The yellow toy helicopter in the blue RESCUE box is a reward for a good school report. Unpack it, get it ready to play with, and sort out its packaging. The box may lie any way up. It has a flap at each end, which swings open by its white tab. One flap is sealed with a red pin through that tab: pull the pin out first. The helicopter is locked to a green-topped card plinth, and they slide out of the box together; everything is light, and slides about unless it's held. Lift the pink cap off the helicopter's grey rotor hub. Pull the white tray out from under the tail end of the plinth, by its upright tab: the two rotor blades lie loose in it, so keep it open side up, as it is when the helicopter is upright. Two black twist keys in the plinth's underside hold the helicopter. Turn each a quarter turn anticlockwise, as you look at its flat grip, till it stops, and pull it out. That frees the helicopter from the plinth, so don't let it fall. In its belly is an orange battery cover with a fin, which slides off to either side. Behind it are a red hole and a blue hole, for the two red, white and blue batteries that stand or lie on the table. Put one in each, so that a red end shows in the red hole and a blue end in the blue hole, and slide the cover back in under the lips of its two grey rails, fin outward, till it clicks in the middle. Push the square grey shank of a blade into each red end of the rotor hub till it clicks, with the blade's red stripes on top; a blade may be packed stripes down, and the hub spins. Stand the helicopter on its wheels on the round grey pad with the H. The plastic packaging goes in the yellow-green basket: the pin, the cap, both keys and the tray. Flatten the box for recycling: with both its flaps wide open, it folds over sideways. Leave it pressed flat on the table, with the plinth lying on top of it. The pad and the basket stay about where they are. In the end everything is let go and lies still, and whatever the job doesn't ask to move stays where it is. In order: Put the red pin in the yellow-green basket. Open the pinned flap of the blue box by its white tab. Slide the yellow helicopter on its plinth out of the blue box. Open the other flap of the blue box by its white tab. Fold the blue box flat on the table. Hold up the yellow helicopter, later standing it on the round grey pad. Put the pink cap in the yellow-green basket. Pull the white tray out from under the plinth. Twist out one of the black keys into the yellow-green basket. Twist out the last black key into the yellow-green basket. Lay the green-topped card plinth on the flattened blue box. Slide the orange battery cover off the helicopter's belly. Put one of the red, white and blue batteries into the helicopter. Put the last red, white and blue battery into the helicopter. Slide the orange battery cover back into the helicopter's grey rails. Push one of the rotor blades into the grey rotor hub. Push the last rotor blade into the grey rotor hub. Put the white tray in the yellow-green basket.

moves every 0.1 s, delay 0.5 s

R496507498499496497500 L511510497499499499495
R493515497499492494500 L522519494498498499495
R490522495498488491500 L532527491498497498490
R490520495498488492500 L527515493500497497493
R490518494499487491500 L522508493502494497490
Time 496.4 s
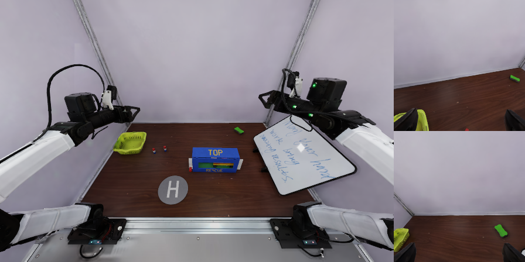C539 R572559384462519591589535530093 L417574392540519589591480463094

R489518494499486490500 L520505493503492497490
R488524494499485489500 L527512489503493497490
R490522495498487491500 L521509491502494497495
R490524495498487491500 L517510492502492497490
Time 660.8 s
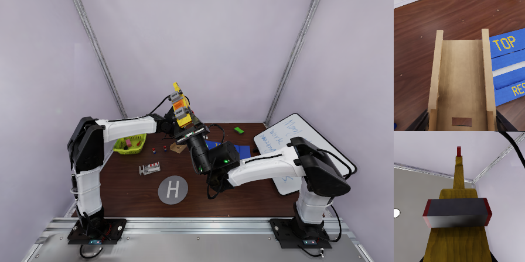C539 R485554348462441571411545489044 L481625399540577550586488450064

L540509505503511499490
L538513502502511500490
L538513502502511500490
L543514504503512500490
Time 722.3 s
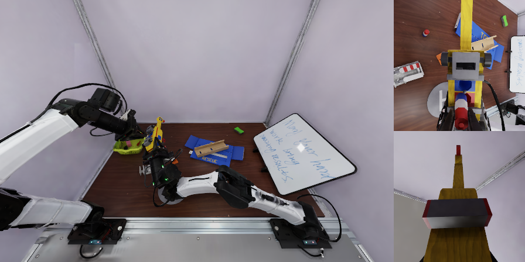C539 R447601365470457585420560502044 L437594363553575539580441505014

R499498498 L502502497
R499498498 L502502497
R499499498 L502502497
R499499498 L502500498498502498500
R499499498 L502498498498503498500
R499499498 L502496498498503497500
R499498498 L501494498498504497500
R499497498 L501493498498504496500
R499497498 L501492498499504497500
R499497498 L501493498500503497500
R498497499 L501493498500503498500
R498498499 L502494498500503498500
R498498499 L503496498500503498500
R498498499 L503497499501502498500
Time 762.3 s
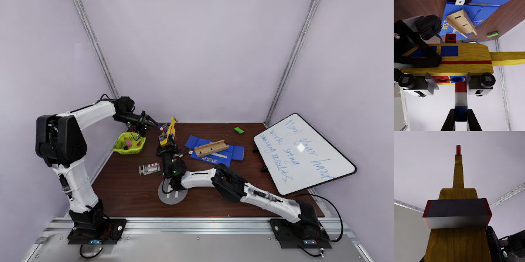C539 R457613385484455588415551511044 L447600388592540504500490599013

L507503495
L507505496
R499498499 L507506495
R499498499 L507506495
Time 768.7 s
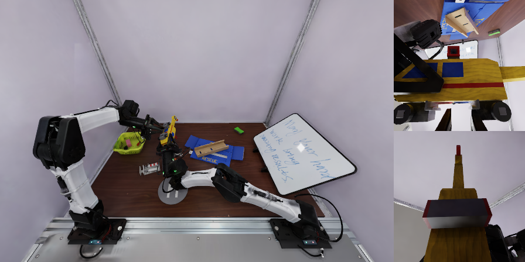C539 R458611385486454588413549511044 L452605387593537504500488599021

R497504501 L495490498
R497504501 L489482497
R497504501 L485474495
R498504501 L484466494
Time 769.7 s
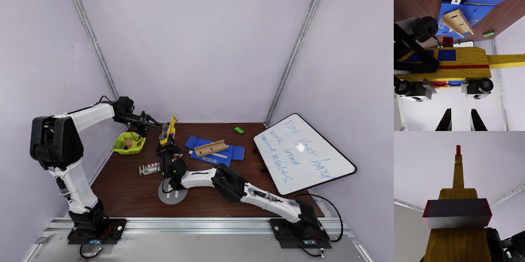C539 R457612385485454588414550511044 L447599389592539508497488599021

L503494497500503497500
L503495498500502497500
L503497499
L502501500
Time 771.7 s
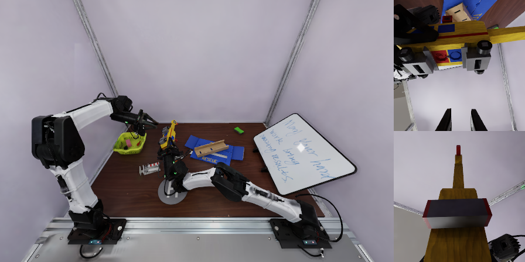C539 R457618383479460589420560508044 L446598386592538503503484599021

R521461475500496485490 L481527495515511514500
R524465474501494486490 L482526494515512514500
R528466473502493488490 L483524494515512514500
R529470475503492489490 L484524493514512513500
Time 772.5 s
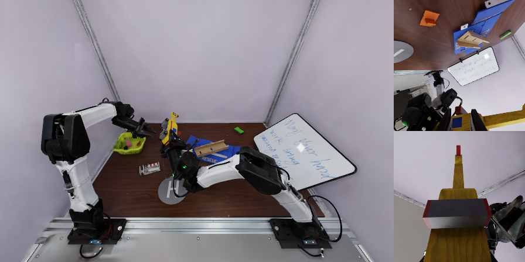C539 R466593367463467587434576501044 L440612384586551497526461588021

R538481476508488493490 L488524491511514514500
R539482476508488494490 L490523491512515514500
R528486484506492496490 L493524490513518515500
R516487495505498499490 L495526489514520516500
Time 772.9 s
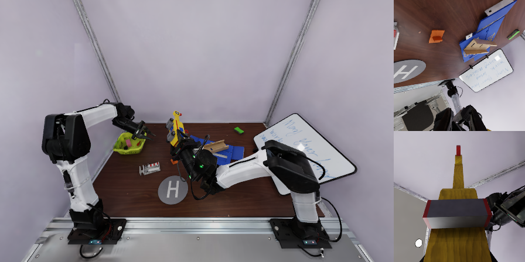C539 R476588359450470581444582496044 L438618384581559496539452579021

R506491503503502500490 L495525490516522517500
R502498506502503499490 L495525491517523517500
R504498507501504500490 L495523493517524517500
R505498508501505500490 L496521494518525517500
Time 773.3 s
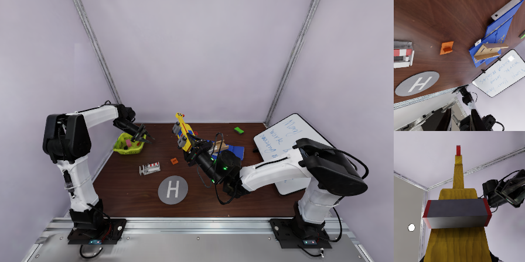C539 R487585350435471570452587492044 L436623383575566494551448569021

R505497508501505501490 L498519495517526516500
R504497506500505501490 L499519496517526516500
R503498505500504501490 L499518496516526516500
R503497503500503502490 L499517497516526516500
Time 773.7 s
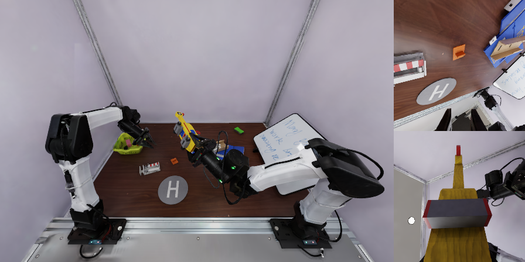C539 R489583348431470566453588492044 L436629380565575489568447550021

R501497502 L500515498515526516500
R500497501 L501514499515527516500
R499497500 L503512501515527516500
R499498500 L504509504515527515500
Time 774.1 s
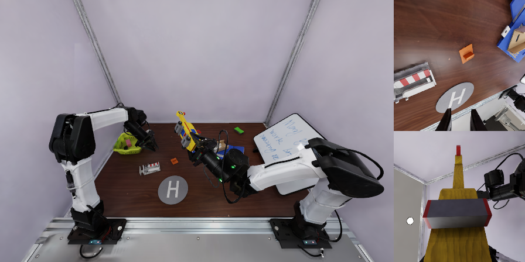C539 R490583349433470568454589493044 L439633379555583487583450525021

R499497499 L505506507516527514500
R499497499 L506504509516527514500
R499497499 L506503510515528514500
R499498499 L507502511515528514500
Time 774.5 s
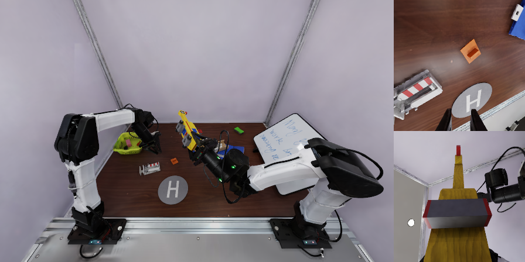C539 R490583350434470569453588495044 L441636377544589485590456502021

L508502511514528514500
L507502510513528514500
L507502510513528514500
L507501511512528515500
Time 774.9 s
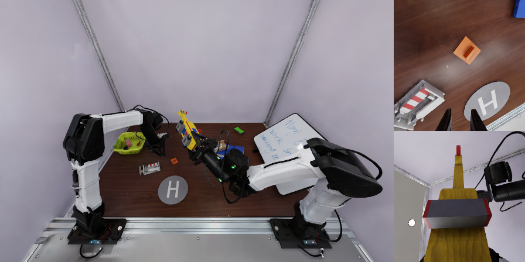C539 R490582350435469569453588495044 L447640377530594485590467471021

L506502511511528515500
L507502512511528515500
L502508510509523514500
L497511508508518512500
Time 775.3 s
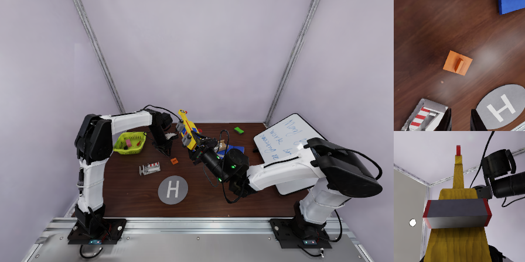C539 R490582350435469569452588495044 L454641380520598490581478445021

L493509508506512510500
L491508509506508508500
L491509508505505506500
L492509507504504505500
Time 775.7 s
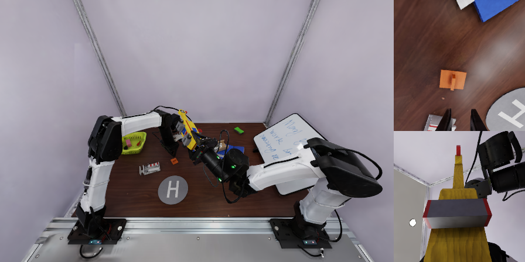C539 R490582350435469569452588495044 L461643383510599495565490425021

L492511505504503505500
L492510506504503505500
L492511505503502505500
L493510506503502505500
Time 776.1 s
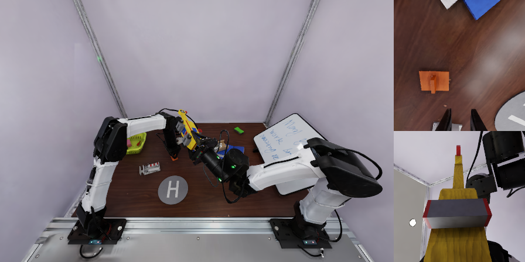C539 R490582350435469569452588495044 L462646382505600496557494418021

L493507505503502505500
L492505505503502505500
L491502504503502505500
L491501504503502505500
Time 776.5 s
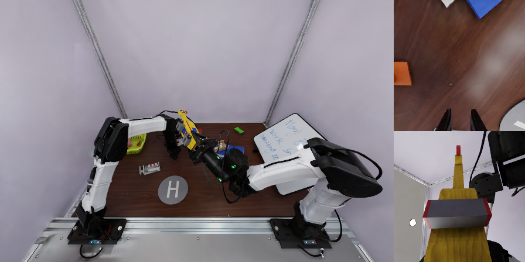C539 R490582350435469569452588495044 L462649383505600497556495417021

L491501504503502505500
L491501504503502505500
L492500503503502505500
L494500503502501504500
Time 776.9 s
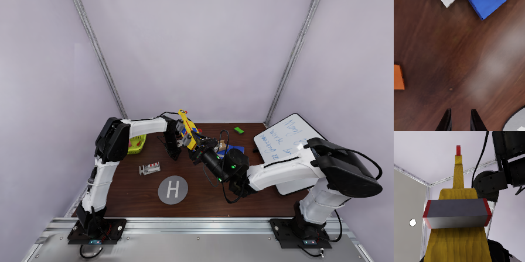C539 R490582350435469569452588495044 L462651383505600497556495417021

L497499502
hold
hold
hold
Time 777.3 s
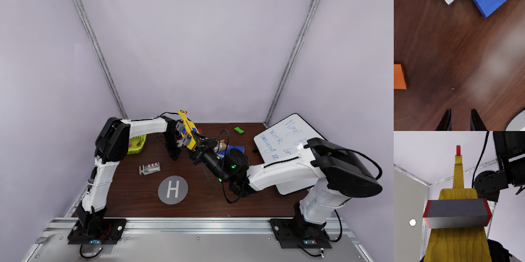C539 R490582350435469569452588495044 L461652384503600498555497417021

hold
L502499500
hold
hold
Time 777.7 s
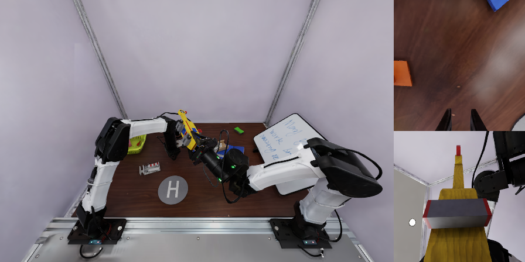C539 R490582350435469569453588495044 L460652385500600500555500416021

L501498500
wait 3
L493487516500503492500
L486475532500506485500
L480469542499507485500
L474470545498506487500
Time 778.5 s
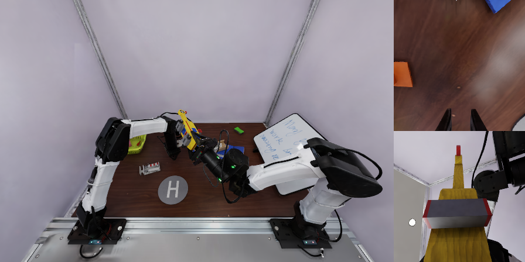C539 R490582350435469569453588495044 L460652385500600500555500416021

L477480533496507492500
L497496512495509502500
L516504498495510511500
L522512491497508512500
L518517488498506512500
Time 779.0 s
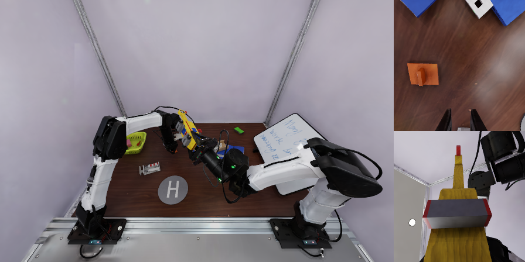C539 R490582350435469569453588495044 L458646392508600502552497415021

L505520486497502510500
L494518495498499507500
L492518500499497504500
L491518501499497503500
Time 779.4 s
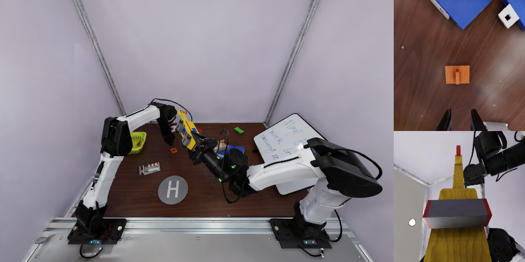C539 R490582350435469569453588495044 L454641404512599503549497413021

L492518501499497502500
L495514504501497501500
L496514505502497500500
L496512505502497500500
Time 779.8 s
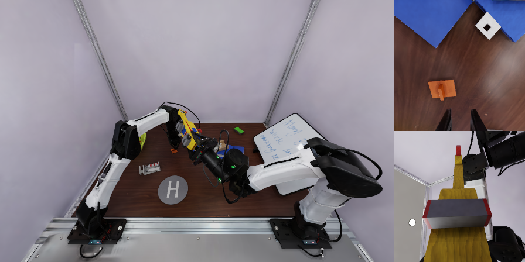C539 R490582350435469569453588495044 L462645400503600501541500409021

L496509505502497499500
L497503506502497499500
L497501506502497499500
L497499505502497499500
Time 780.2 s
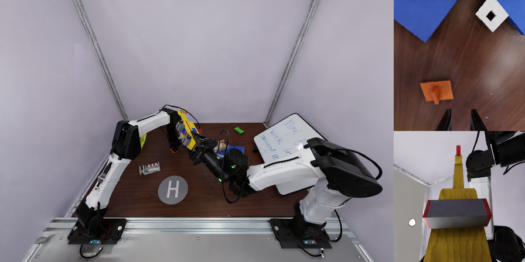C539 R490582350435469569453588495044 L461649399500600498541499409021

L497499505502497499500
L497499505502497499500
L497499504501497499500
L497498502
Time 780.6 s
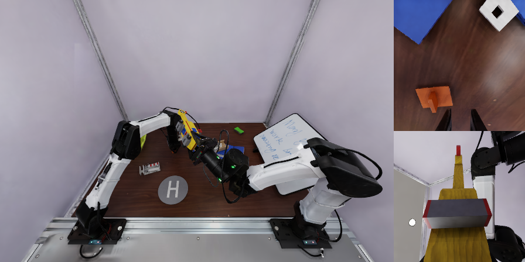C539 R490582350435469569453588495044 L460652399500600498541499409021

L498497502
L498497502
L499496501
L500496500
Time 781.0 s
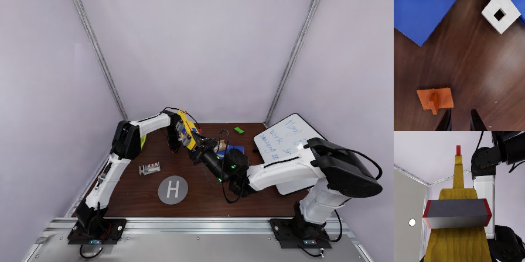C539 R490582350435469569453588495044 L461652399500600499541499409021

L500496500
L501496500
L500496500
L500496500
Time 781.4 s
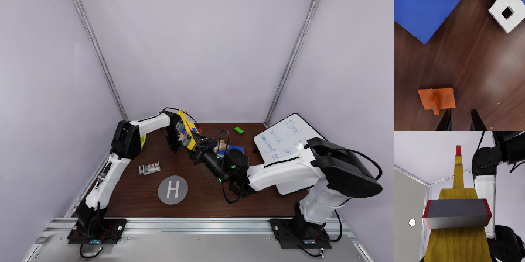C539 R490582350435469569453588495044 L460653400500600499543499410021

L500497500
L497495507502498497500
L493495513503495495500
L490495519505493492500
L489496523505492490500
L496499517503494491500
L504500511502497493500
L508506504501500495500
L510511500500501496500
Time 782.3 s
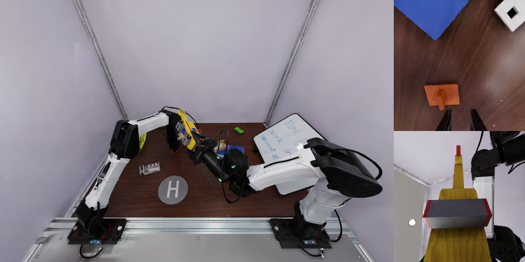C539 R490582350435469569453588495044 L458651402502600501545500411021

L510515498500501497500
L509516499500501497500
L510516499500501497500
L510515500500501497500
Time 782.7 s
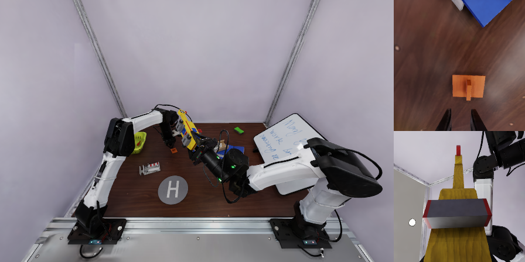C539 R490582350435469569453588495044 L453650407506600505551502414021

L510512500500501497500
L510509500500501497500
L509508499499501497500
L509508498499501497500
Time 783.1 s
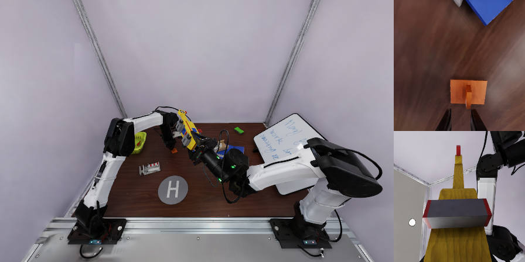C539 R490582350435469569453588495044 L453654407506600505552501414021

L509508497499501497500
L508508497499501498500
L507506497499501498495
L507503498499501498495
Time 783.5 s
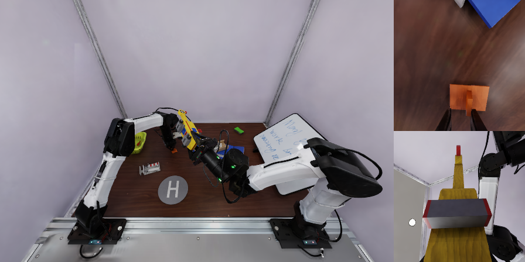C539 R490582350435469569453588495044 L453655407507600506552502414021

L505503498499501499495
L502503498499501500495
L500503499499500501495
L499503500499500501495
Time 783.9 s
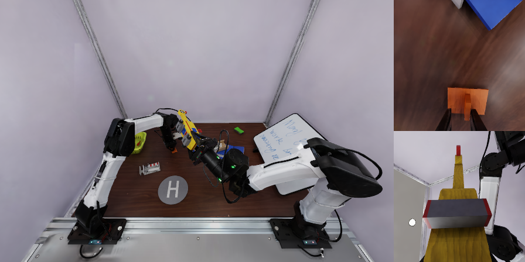C539 R490582350435469569453588495044 L454656407508599506551501414020

L499503500499500501495
L499503500499500501495
L499503500499500501495
L499503500
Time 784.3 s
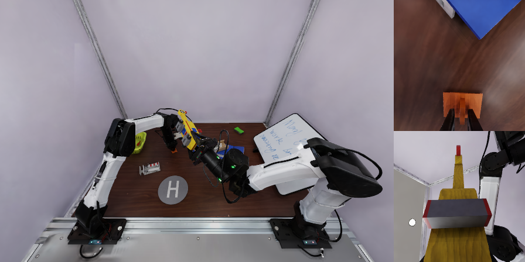C539 R490582350435469569453588495044 L456656407510599506551500414014

L499503500
L499503499
L498503499499500501509
L499503499
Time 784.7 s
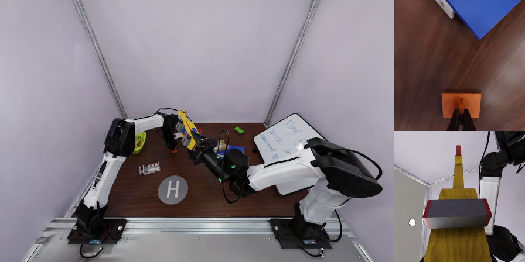C539 R490582350435469569453588495044 L456656407510599506551500414005

L498491499
L498478499
L494463494501499497500
L490450489503498493500
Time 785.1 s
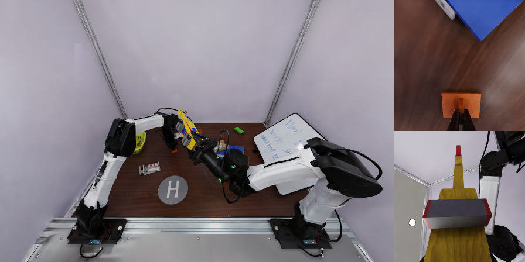C539 R490582350435469569453588495044 L456656407510599506551500414005

L482438477505497488500
L477421472508496483500
L482429483509497484500
L488427488512497481500
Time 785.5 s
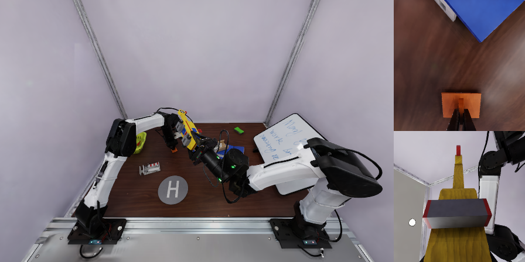C539 R490582350435469569453588495044 L456655407510599505551500414005

L492434485512498481500
L493435472510498480500
L495423469512498479500
L502413471515499477500
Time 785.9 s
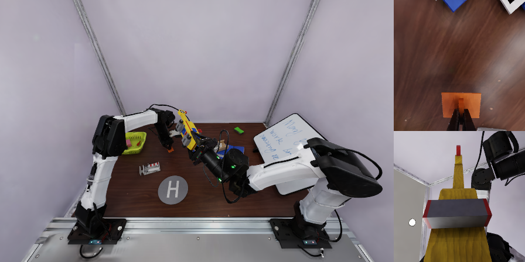C539 R490582350435469569453588495044 L451643398515599504552495415005

L504414470515499478500
L508421467512499479500
L511427465510499480500
L515430463509500481500
